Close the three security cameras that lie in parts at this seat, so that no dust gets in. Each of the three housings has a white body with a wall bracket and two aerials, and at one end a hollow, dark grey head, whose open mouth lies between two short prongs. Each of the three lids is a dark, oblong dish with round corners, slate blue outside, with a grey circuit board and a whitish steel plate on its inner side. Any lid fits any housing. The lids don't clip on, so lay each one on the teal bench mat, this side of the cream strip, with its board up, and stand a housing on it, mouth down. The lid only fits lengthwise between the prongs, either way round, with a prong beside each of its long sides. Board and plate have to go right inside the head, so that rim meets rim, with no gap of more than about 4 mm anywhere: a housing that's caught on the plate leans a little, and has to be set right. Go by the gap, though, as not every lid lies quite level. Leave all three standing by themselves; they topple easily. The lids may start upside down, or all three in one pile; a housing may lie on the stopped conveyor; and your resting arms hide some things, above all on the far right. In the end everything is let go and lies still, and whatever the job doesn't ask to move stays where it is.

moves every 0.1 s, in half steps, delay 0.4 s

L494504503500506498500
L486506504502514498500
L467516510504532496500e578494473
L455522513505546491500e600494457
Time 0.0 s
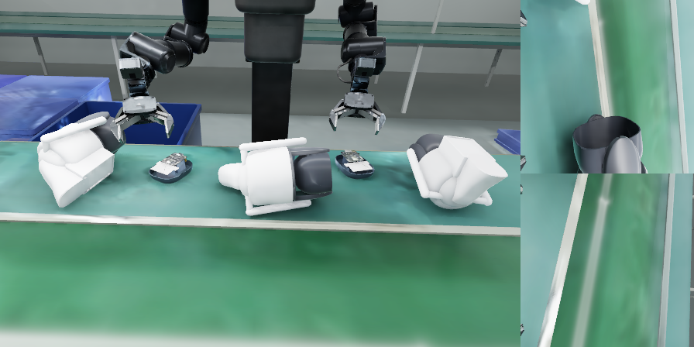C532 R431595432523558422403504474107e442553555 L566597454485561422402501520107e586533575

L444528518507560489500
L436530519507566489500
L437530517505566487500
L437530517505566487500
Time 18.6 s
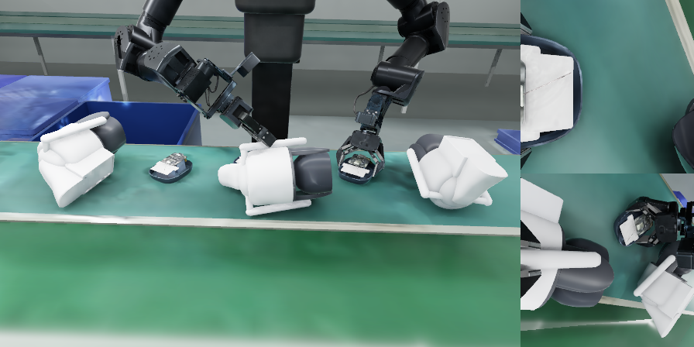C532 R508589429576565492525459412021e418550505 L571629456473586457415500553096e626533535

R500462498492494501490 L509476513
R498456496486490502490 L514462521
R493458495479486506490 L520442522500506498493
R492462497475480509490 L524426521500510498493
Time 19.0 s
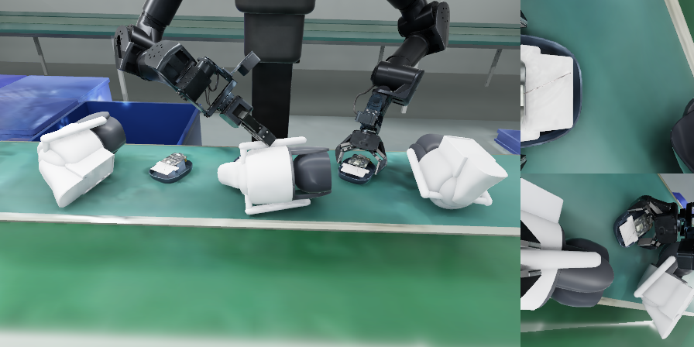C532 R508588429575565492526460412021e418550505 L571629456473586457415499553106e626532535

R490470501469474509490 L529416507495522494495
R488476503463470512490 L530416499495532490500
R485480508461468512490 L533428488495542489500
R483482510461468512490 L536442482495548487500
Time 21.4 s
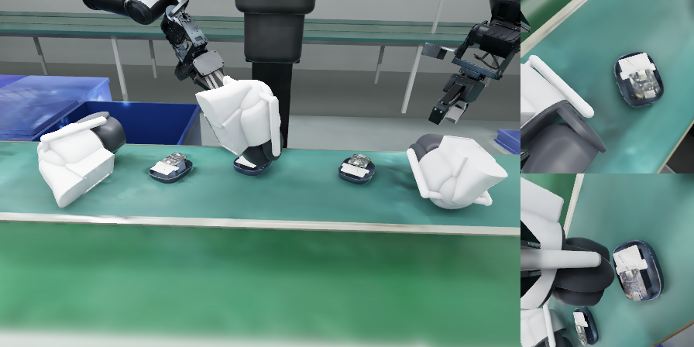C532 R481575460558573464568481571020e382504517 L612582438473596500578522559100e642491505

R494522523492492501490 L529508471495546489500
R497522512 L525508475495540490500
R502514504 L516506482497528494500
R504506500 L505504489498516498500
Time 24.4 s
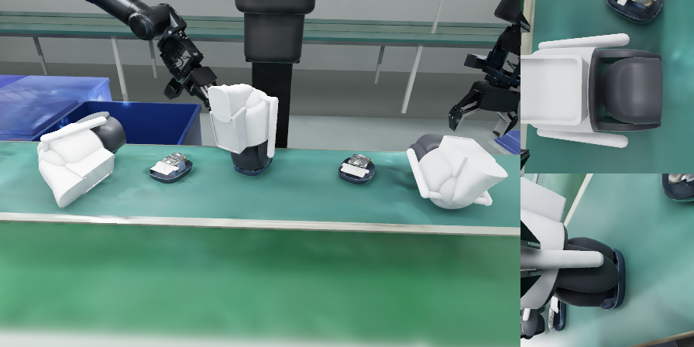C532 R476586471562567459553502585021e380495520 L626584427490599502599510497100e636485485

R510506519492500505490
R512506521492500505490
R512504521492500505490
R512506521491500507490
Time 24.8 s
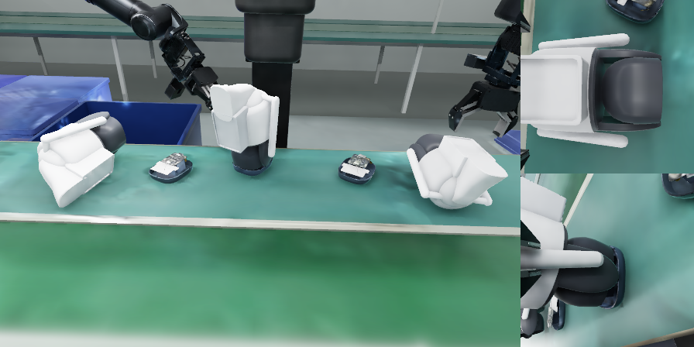C532 R477586473562567458553504585021e380496521 L626584427490599502599510497100e636485485

R510508521491500507490
R506512521495500507490
R504514520497500506490
R510508515494502503490
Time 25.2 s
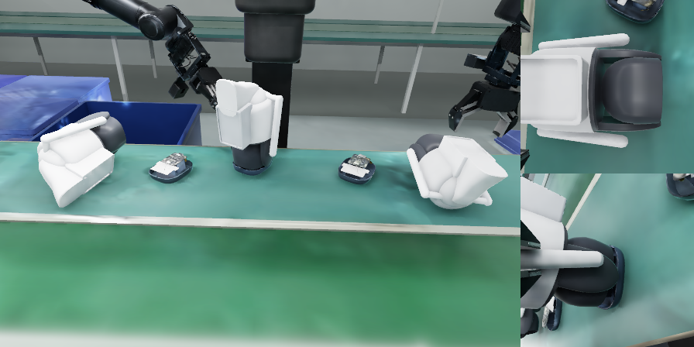C532 R479587475559566453552513584021e380500523 L626584427490599502599510497100e636485485

R510508515494502503490
R507506513
R503506510498500502490
R501506508
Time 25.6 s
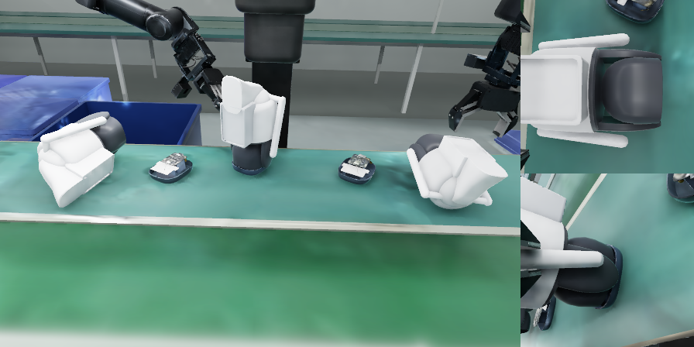C532 R480588478556566449551521583021e381503525 L626584427490599502599510497100e636485485

R501506508
R499506506
R499506506
R498504504
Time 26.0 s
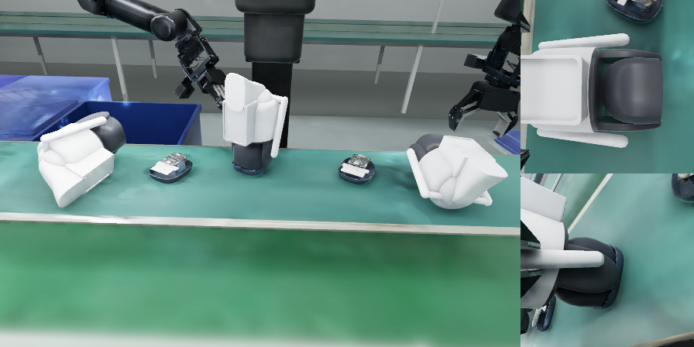C532 R481589479555564446551525582021e382506527 L626584427490599502599510497100e636485485

R498504504
R498504504
R498504504
R500502504
R500502502
hold
R500502502502500500520 L500508500
R500502502502500500520 L498514500
R498500500500500500517 L496530502
R498496496498500500505 L496542504
R494492501 L499544508
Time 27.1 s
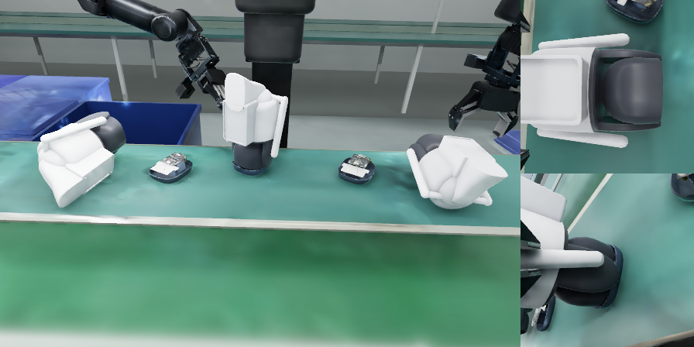C532 R482589480555565447551525582021e382506528 L626584426490599502599511497100e636485484

R490488505 L499540508
R482476516 L499534506
R473468525 L501530506
R458468523506506501500 L502520504
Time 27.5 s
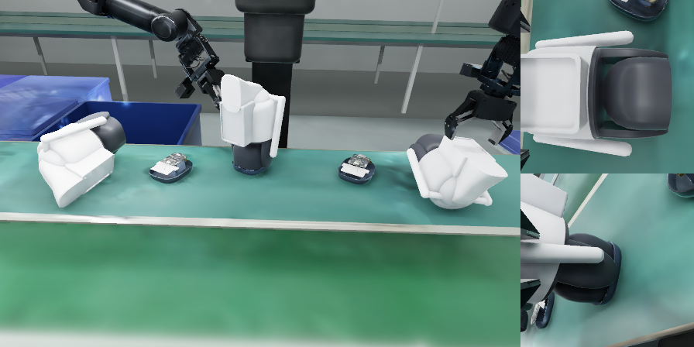C532 R481589481555565447551524583039e382505527 L625590426489599501599511497100e635487483

R446470518511514505500 L502512504
R433478493517526508500 L502506502502502498460
R423488476525536509500 L502504504502502498460
R419488455525540511500 L500502502500500500460
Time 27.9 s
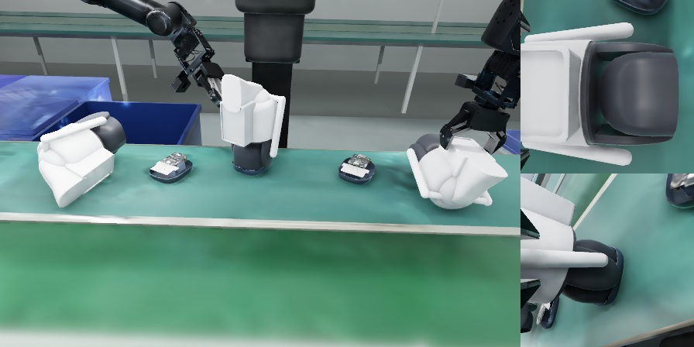C532 R477584483554565446553524581039e380495522 L624596426489599502599511497100e634489481

R416490445525542511500 L502502504500500500460
R417488439523544512500 L502500504500500500460
R417488439524544514500 L500500504500500500460
R417486437524544514500
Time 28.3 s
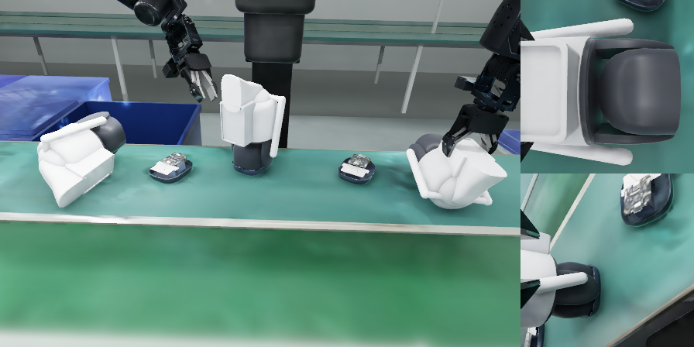C532 R462582483538577448570513570039e380479513 L624597426490599502599510496076e633489480

R416486433522544514500
R414488433522544514500
R414488435523544512500e512480479
R414488435523544512500e511488469
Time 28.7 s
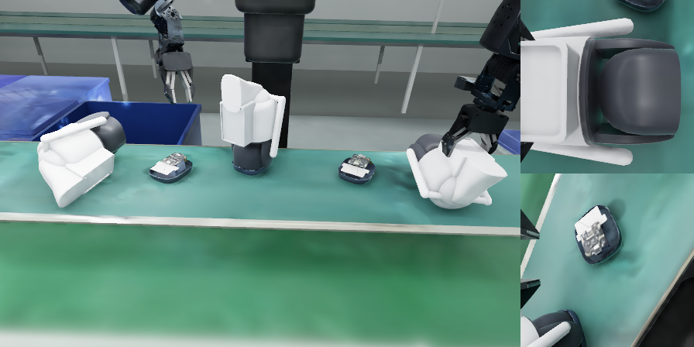C532 R444581474514590459589506544039e383466509 L624597426490599502599510496077e633489481

R415492437526546513500
R415494441526546513500
R415496443528546513500
R414498447530546513500
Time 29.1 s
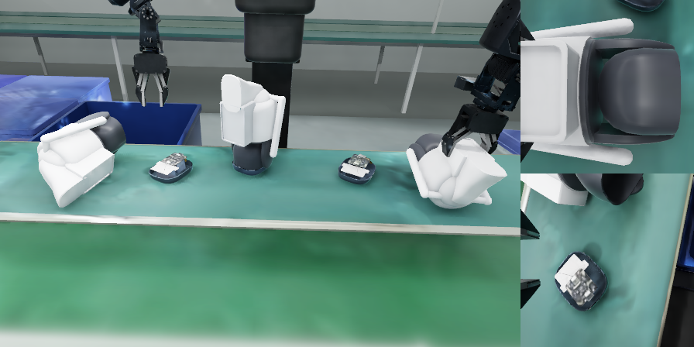C532 R427580464495597478599508513039e385461506 L624597427490599502599510496077e633489481

R412500447530544513500
R410500451530544515500
R410500451530546515500
R419502457528540513500
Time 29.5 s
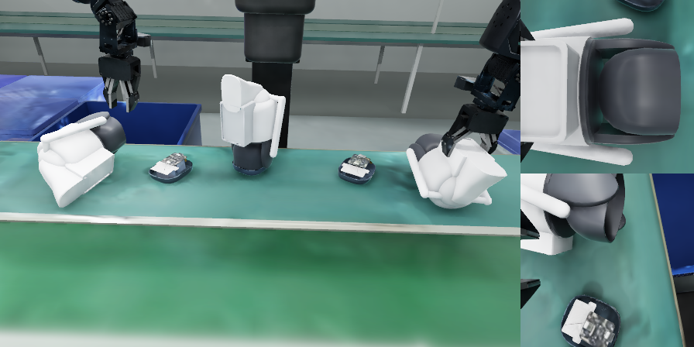C532 R410579454484599504597516480039e388461496 L624597427490599502599510496077e633489481

R425504460526536513500
R449506473517524510500
R468508485511512507500
R489506495506506503500
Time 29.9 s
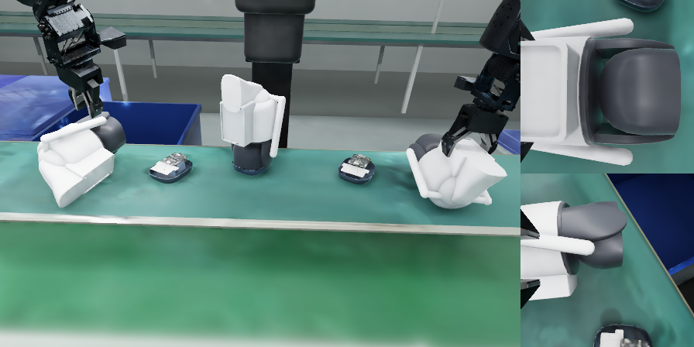C532 R393577444483594531584530454039e397464478 L624597427490599502599510496077e633489481

R496504496
hold
hold
R502498496
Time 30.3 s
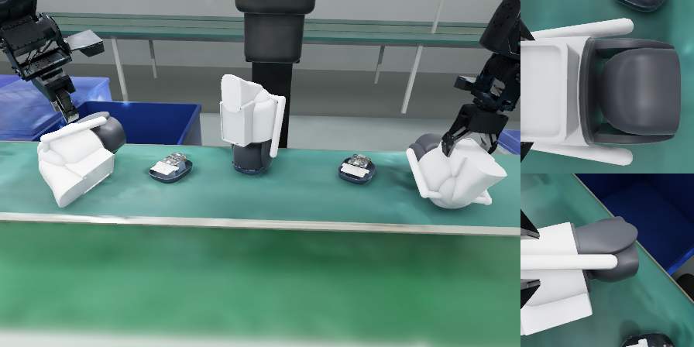C532 R384577440484588544574540446039e403474468 L624597427490599502599510496077e633489481

R502498496
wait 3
R500506502 L500496500
R500510504 L500492500
R499522510 L498480498
R498532516 L495468494
R496536521 L488454497492502503490
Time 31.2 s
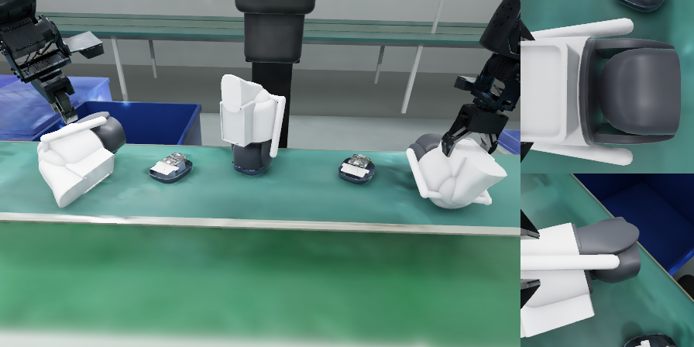C532 R384578439484588545573541446039e404475467 L625597427490599502599510496077e634489481

R496536521 L480446502486504504490
R496532519 L465438512477506509490
R496528519 L456432517469508511490
R498524514 L445432526459510513490
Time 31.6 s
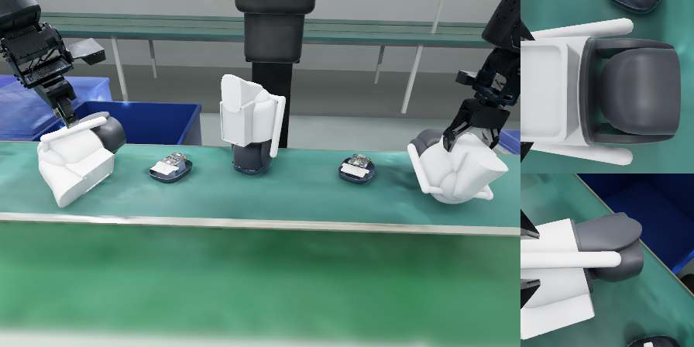C532 R383582441484588544573541446039e403476467 L625593428491600503599509496077e635488484

R498520514 L437434531453512513490
R499514510 L432438538451512515490
R499508506 L430438538449514516490
R500504504500498498460 L430444538449514514490
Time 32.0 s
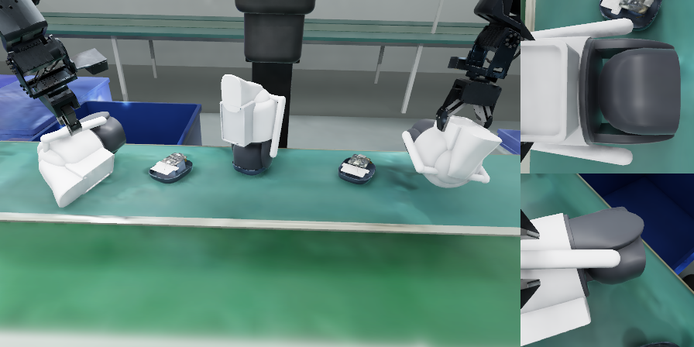C532 R382588443484588544573541446039e403479467 L619583433486598487599512490077e641489503

R498502502500498500460 L432448540451512513490
R500502502500500500474 L432458544453512513490
R500502502500500500480 L435468545453512513490
R500500502500500500480 L433484548455512515490
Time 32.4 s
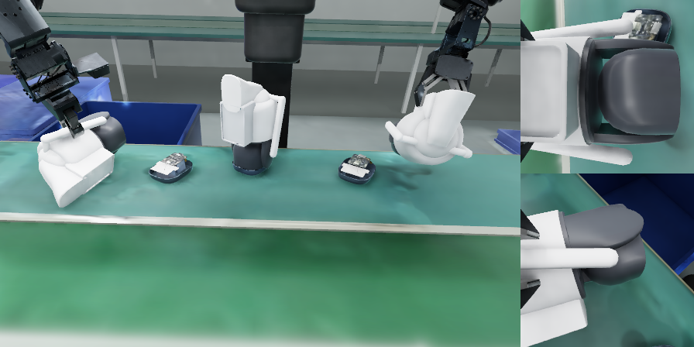C532 R382590445484588544573541446033e403480467 L607572442476587457596515475077e639501537

R500500502500500500480 L433496550457512515490
L433510548457512515490
L435520545460512516490
L446528538467510514490
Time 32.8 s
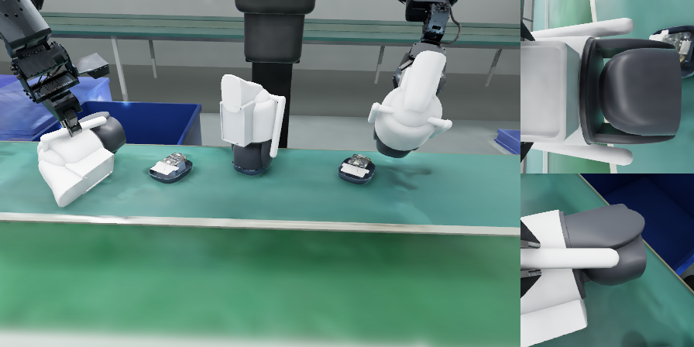C532 R382590445483588544574541446021e403481467 L594564449464564432592510461077e623508565

L455528529471508511490
L468522518477506509490
L477520511485504506490e493526493
L486510504490504503490e509512489
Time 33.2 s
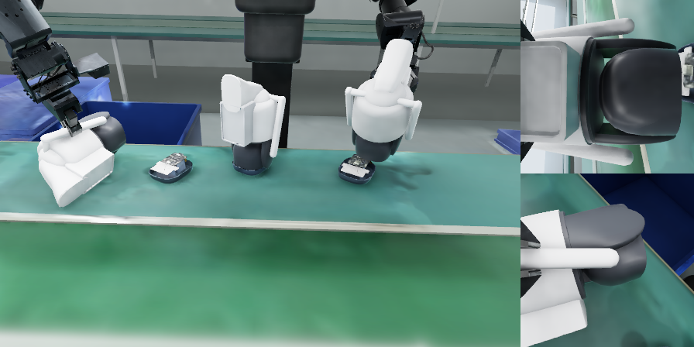C532 R382590445483588544574541446021e403480467 L582566458453538420587504450077e606510580

L492504501494504501490
L498498496
L500494496
L500492496
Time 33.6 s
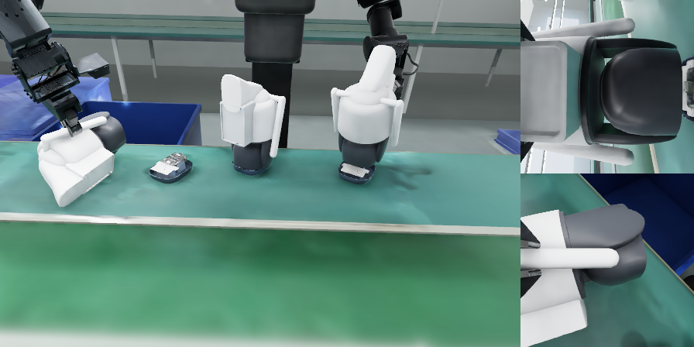C532 R382590445483588544574541446021e403480467 L576571462448524418585501447077e600515581

L498492496
L498492498
L500494498
L500496498
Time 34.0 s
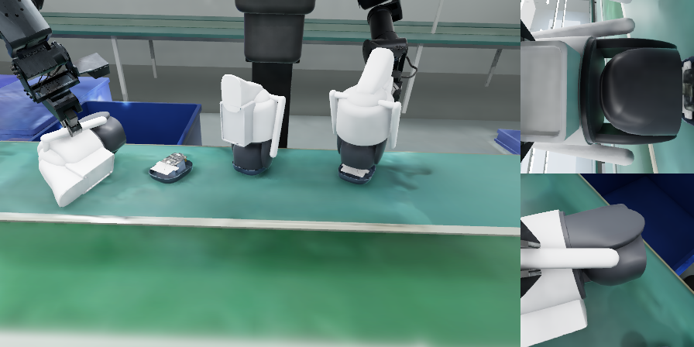C532 R382590445483588544574541446021e403480467 L575572462448523418584500446077e601516580

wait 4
L500504500
L500508500
L500520502500498502490
L498530502498498504490
L498532502
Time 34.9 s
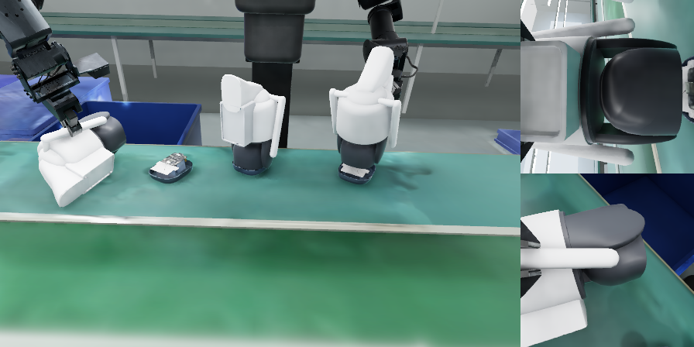C532 R382590445483588544574541446021e403480467 L575572462447522418584499446077e601517580

L500530500e509516487
L500524500e513510487
L498522500
L498516502
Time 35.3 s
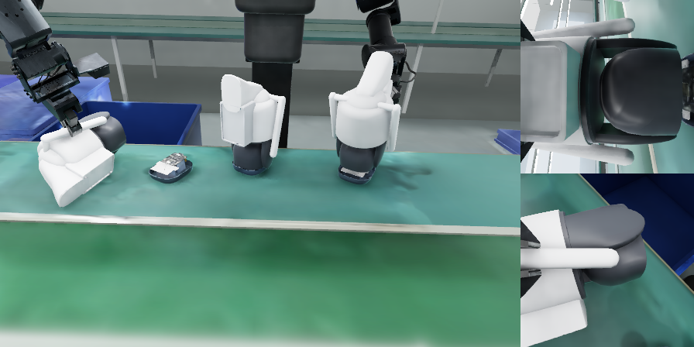C532 R382590445483588544574541446021e403480467 L575575462448521417584500446077e600519579

L500512502
L502506504
L503504506
L505504510498500502490
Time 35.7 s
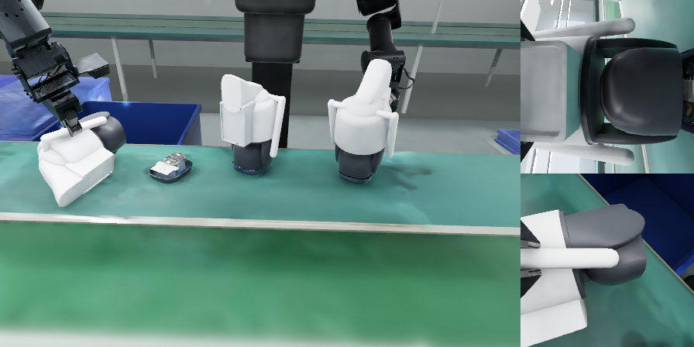C532 R382590445483588544574541446021e403480467 L575580462447520417584500446077e601522577

L507504511
L507508513498498504490e504500498
L510510517494498505490e502504496
L510516521493500507490
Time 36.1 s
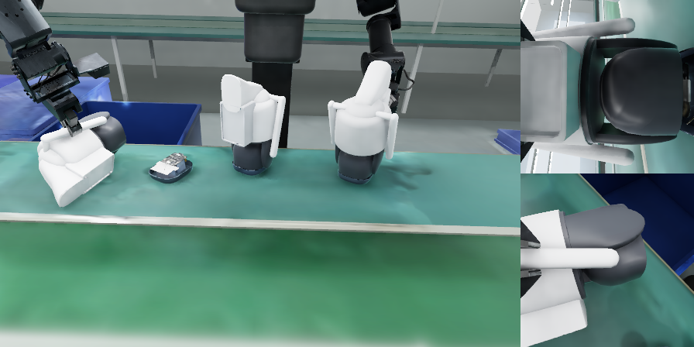C532 R382590445483588544574541446021e403480467 L576580462447520417584500446077e601522577

L512516519493500507490
L512516517493498507490
L512516515493498507490
L509516513495500507490
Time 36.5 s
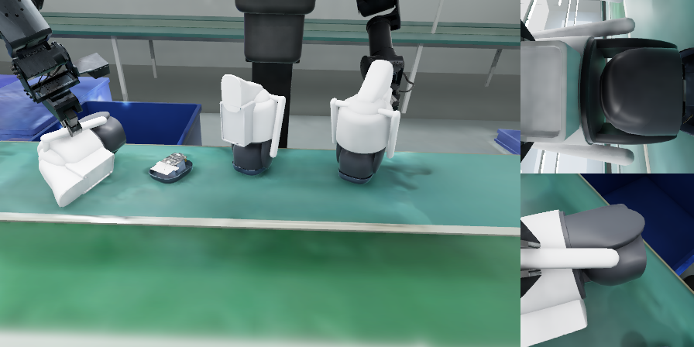C532 R382590445483588544574541446021e403480467 L577581465447515416585501447077e601523576

L507516511495500507490
L505514510494498505490
L505514508496498504490e505512487
L505510506e511506489
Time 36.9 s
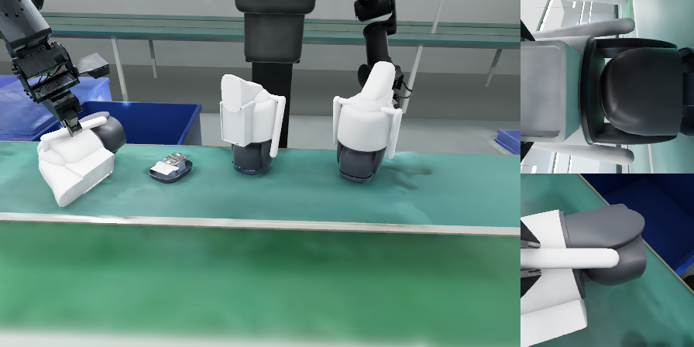C532 R382590445483588544574541446021e403480467 L580583468446507416584501446077e599527575

L500508504500500502490
L500506504
L500506502
L498506502
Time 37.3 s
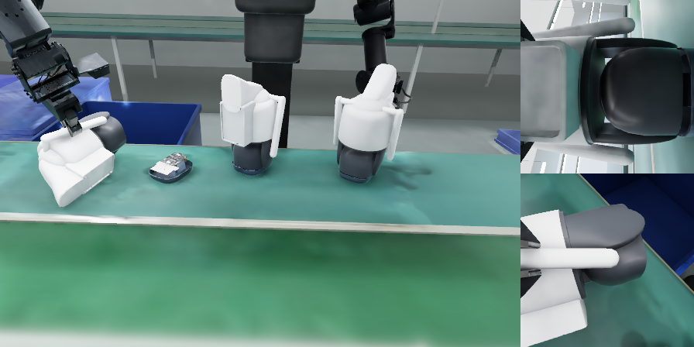C532 R382590445483588544574541446021e403480467 L581585470447501415585502447077e598530573

L498506502
L498506504
L500504502
L500504502
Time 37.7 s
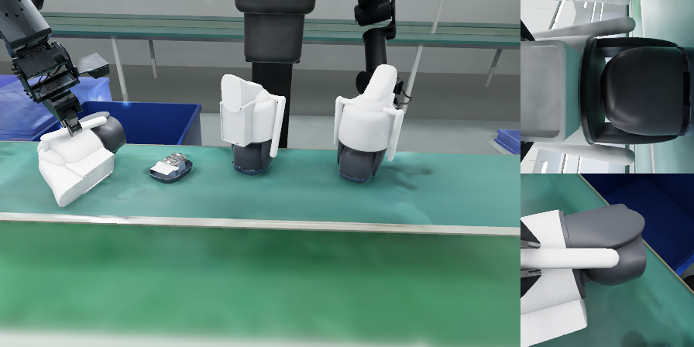C532 R382590445483588544574541446021e402480467 L581585470447500415585502447077e599530572

L498504502
hold
R500498500 L500502502500502500525
R500494500 L500502502500502500525
R500484500 L500500500500500500522
R500474496 L500498498500500500507
R503464492494496497490
R509458489487494495490
R514456484479490492490
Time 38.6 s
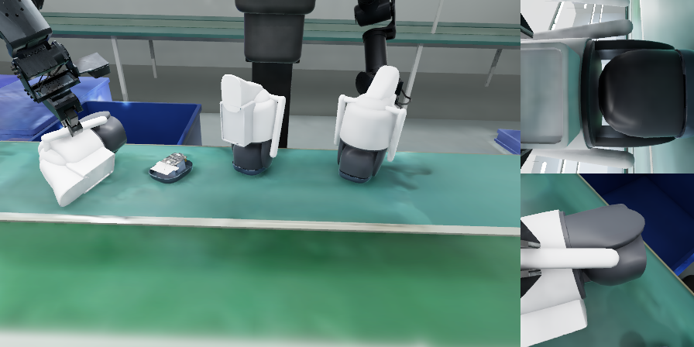C532 R382590446484588544574541446021e402479468 L581585471447501415584503447097e599530572

R522456480473486489490
R530460481464482486490
R536464478460480482490
R540466484457480478490
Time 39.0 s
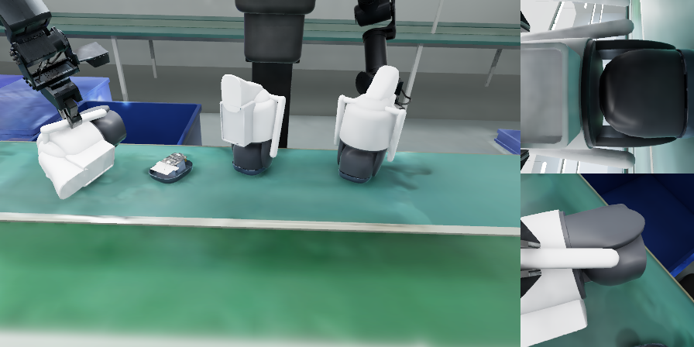C532 R383584445485591539577536447021e399473472 L581585470447501415584503447101e599530572

R538468484456480481490e440516631
R541474489453480479490e447536637
R543474487453480477490
R541472489453478479490
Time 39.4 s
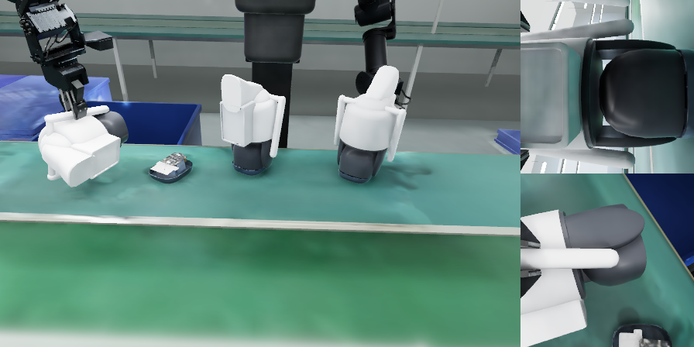C532 R389578443491598515587515452020e391465488 L581585470446501416584503447101e599530572

R534470494452478483490 Le510498497
R527476511456480485490 Le510498495
R526484521460480484490
R527490527460480484490
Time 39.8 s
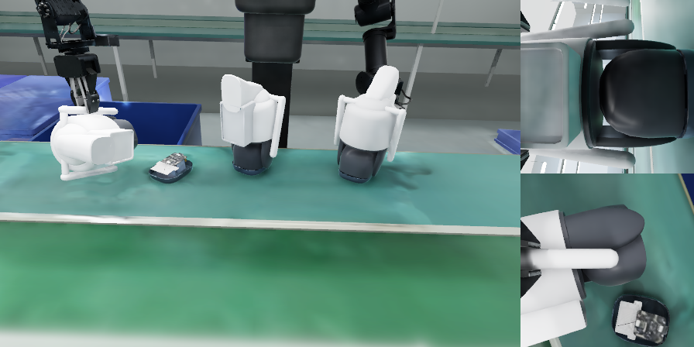C532 R397576444506599484594489466021e382467511 L581585470446501416584503446101e599530572

R527494529460480484490
R530500535460480482490
R530502537460480482490
R533508543462480482490
